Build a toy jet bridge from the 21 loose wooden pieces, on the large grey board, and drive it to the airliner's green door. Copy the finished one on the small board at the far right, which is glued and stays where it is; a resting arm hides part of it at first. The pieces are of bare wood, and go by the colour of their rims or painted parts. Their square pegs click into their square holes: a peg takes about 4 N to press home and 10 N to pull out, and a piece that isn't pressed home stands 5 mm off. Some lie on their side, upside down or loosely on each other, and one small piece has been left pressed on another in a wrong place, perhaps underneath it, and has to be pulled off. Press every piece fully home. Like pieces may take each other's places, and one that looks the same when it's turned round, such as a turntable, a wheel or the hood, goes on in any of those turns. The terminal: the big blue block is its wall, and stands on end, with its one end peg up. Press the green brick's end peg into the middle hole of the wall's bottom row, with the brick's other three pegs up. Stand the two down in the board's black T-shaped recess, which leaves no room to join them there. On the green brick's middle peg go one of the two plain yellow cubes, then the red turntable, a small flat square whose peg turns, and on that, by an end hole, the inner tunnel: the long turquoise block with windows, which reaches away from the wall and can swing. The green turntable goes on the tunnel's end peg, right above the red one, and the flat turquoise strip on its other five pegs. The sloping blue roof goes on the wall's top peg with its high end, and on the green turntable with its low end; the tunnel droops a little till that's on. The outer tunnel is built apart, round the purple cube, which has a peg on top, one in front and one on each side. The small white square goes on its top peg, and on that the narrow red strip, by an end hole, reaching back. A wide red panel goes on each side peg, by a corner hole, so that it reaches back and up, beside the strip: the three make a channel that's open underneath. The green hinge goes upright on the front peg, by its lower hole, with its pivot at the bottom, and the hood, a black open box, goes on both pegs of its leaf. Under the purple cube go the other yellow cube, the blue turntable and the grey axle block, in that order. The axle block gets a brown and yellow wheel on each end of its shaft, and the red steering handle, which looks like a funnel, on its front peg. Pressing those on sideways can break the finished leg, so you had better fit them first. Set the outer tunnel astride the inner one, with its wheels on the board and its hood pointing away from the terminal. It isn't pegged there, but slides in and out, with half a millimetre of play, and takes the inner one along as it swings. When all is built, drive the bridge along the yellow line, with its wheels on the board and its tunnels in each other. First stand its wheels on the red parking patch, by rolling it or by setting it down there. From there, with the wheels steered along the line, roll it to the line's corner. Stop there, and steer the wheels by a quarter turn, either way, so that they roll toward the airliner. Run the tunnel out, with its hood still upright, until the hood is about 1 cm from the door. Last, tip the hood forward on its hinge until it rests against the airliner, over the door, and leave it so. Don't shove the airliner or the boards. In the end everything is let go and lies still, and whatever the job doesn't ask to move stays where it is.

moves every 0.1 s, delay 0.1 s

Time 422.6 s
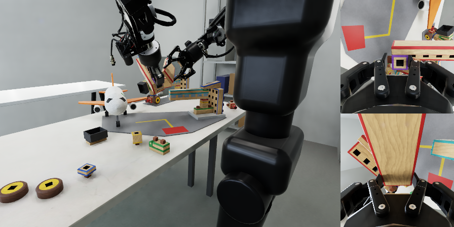C517 R493523453427561471445421473064e586435488 L483526440514575564453448571042e466446342

R503500481514486501490
R502501482515486502490
R502501483514487502490
R502502489509492501490
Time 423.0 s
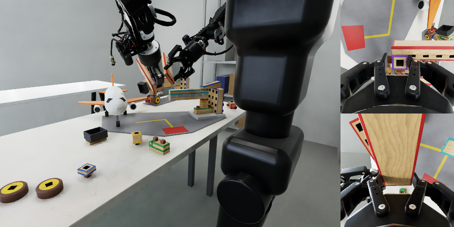C517 R493523447430565470453427450064e582431486 L483526440514575565453447571042e466446342

R501501492508493502490
R501502492508493502490
R501502491508493501490
R501502493507494501490
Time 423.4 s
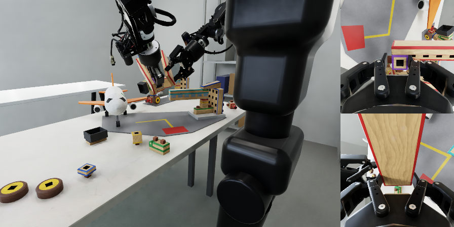C517 R494523444432567470459431440064e579430484 L483526440514575565453447571042e466446342

R499502495507495501490
R497503496507495501490
R496503495507494502490
R497503498504497501490
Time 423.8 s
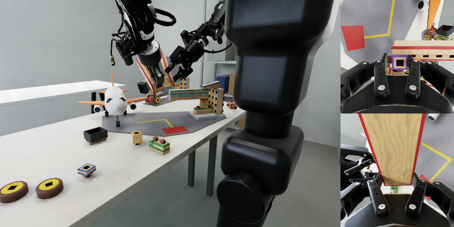C517 R493524441432568471466436431064e577429482 L483526440514575565453447571042e466446342

R499502500
hold
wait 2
R498501502502500501490 L501501500
R497501503 L503501500
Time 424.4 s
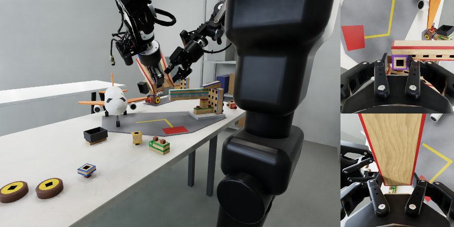C517 R492524442432568472466437430064e575429481 L483526440514575565453447571042e466446342

R497501502 L504501500
R497502501 L505500500
R498502502 L504499499
R500501503 L504499497
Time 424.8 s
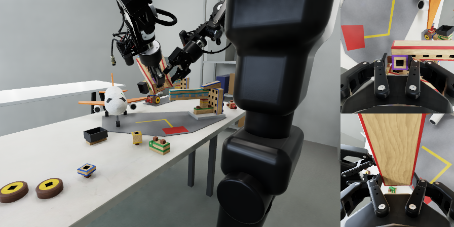C517 R491525442432568472466437430064e575429481 L484526440513575565453447571042e466446342

R500500505 L504499496
R500500507 L504499495
R498500507499498501490 L503500498502504500490
R497501506498495501490 L503501500503507500490
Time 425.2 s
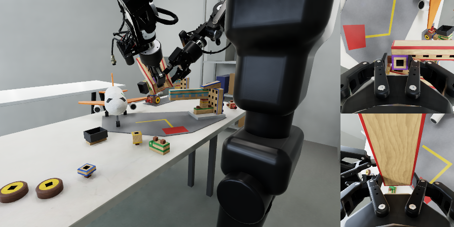C517 R491524442433567469468436430064e575430481 L484525439514574566454446571042e466446341

R497502507498494500490 L503501501503508499490
R497502506498494500490 L504501501502508499490
R496501506498495500490 L504500502502507499490
R496502505498495500490 L504501502503508499490
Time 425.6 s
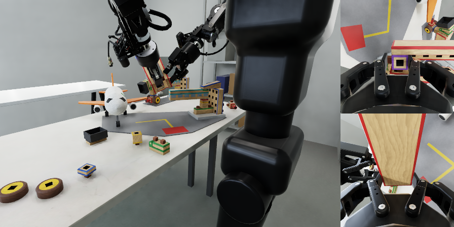C517 R491524442437565458476433430064e575431482 L484525440521571567462443573042e466447340

R497502504499497501490 L505501502502505500490
R498502502 L506501503
L507500502
L506499502
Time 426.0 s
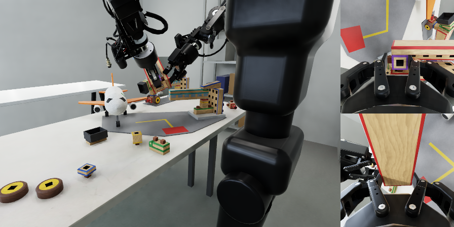C517 R490525442437565457477432430064e575433483 L484526440522571567464442573042e466447340

L506499501
L506499501
L506499501
L507499501
L507499501
L506499501
L506499501
L506499501
L506499501
L506499501
L506499501
R500499500 L507499501
R501499501 L507498501500503499490
L507498501501502498490
R500499501499502501490 L506498502502500498490
R500500501498502500490 L506498502503500499490
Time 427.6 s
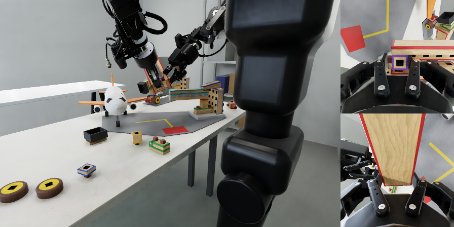C517 R490525442436564458478432430064e575433483 L484526441523570568463442573042e466448340

R500500500497500500490 L506499501503502499490
R499499501499499500490 L506499500501503500490
R499499502502500499490 L505499500499503500490
R499498502504500499490 L505498500497502500490
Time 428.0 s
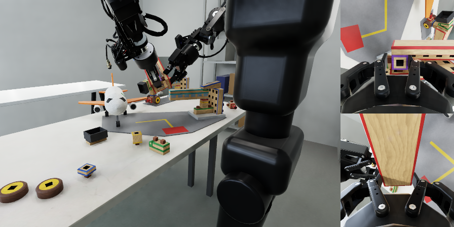C517 R491525443438565457477432431064e575433483 L484526441523569568464441572042e466448340

R499498500504500500490 L505498500496501499490
R499499500503500502490 L505499501497502499490
R499499500502500502490 L505499502498502498490
R499499500499500501490 L505499501500502499490
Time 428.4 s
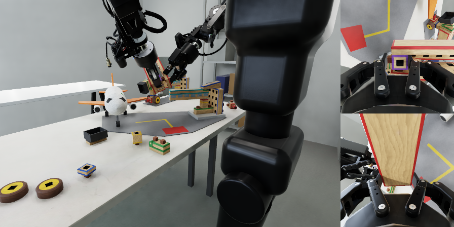C517 R491525443437566459478435428064e575432482 L484526440524572565464445575042e466447341

R499499500497500500490 L504498502503501501490
L504498501503501500490
R500499499498501500490 L505499500
L505498500
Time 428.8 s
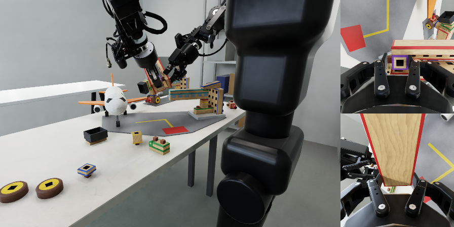C517 R491525443438566458478433429064e575432482 L484526441524571566464443574042e466447341

L504498501
L504498501
L504498501
L504498501
L504498501
L504498501
L504498501
L504498501
L504498501
L504498501
L504498501
L504498501
R501498500 L501499500
R503498500 L498500500501500500490
R503498500 L497501500
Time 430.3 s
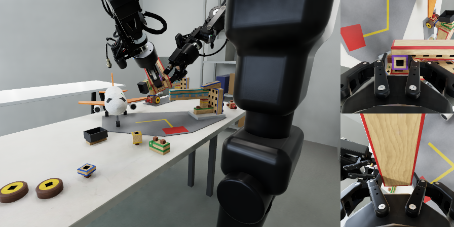C517 R491525443437565458478433430064e576432483 L485525441525570567464442573042e466447341

R504498500 L495502499
R504498500502505500490 L495502498497495501490
R503499499504509499490 L496503497495490501490
R504498495504510499490 L499500498495490501490
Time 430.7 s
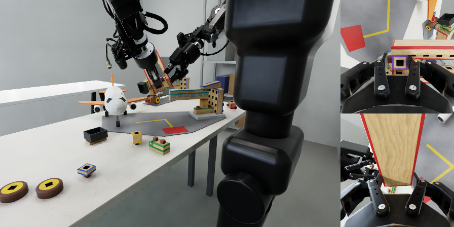C517 R492525444434567465472435429064e576430482 L484526440520572566459445572042e466447341

R503497494504510500490 L499500497495490501490
R502500494502505499490 L501499499498494501490
R500501495 L503499501
R498502499 L501499501
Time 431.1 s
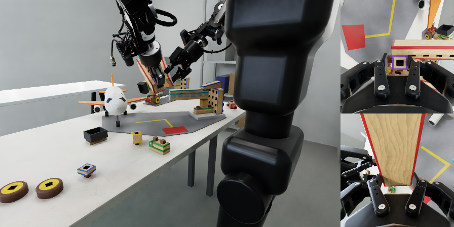C517 R492524443432568473466438430064e576429481 L484526440514574565453447570042e466447341

R498502500 L500500500
R500502501 L499499498
R501501503 L501499497
R501501505 L501499496
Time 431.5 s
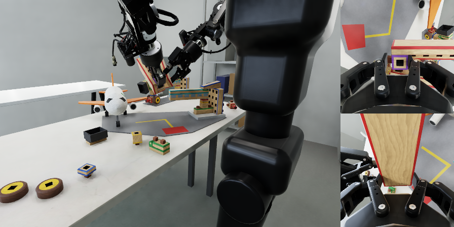C517 R491524442432568472467437429064e575429481 L485526439513575565453447570042e466447341

R501501507 L501499495
R500502507499498500490 L501499497501504500490
R499502506497495500490 L501500500502507500490
R498503506497494500490 L498501501502507500490
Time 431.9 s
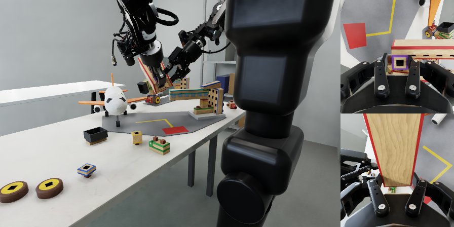C517 R491524443433567467470436429064e576430482 L486525439517573566457445572042e466446340

R498503505497494500490 L498501501502507500490
R498504504497495500490 L498502501502506500490
R498504504498495499490 L497502501502506500490
R500504502499497499490 L498502501501504500490
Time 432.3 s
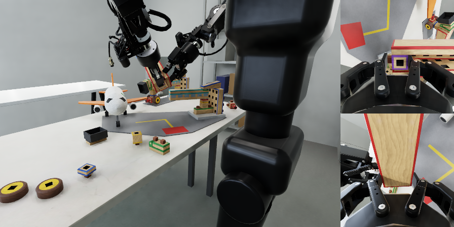C517 R490524443437565458478432430064e576432483 L485525440524570567463442573042e466447340

R500503501 L499502501
R502503500 L500502500
R501502500
R501502500
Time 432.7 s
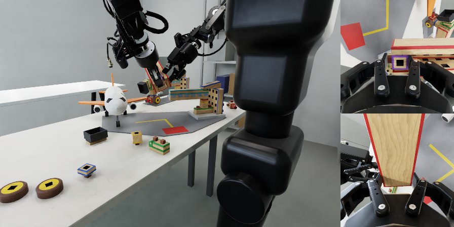C517 R490525443437565457478432430064e575432483 L485525440524570567464443574042e466447340

R502502500
R502502500
R501502500
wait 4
R499500501500501501490 L502499501
R498500501501503503490 L504499501
R498499501501503503490 L507498501501501499490
R498498501500503502490 L510497502502501497490
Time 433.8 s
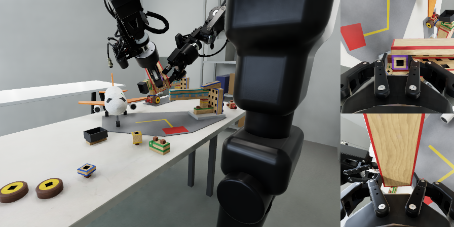C517 R489525443434564460477433430064e575433483 L486525440524570567464443573042e466447340

R498498502 L508497502
R498498502499500501490 L507498502501502498490
R497497502498498501490 L506497502502503499490
R496497502500498500490 L505496502501503501490
